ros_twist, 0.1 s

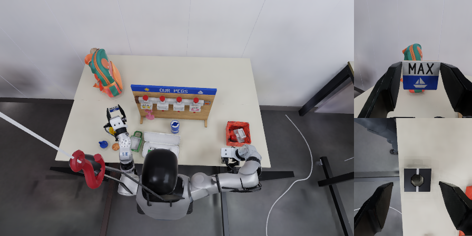R 186 -314 40, 0 34 -94, 100 -2 -1, 60. L 346 271 258, 88 41 23, 42 -91 0, 47. Camera -107 -45 1069, 46 1 -89, 4 -100 1

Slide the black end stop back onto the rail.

right_twist: {linear: {x: -0.001, y: 0.009, z: -0.030}, angular: {x: 0.00, y: 0.00, z: 0.00}}
right_gripper: {position: 0.060}
left_twist: {linear: {x: 0.000, y: 0.000, z: 0.000}, angular: {x: 0.00, y: 0.00, z: 0.00}}
left_gripper: {position: 0.002}
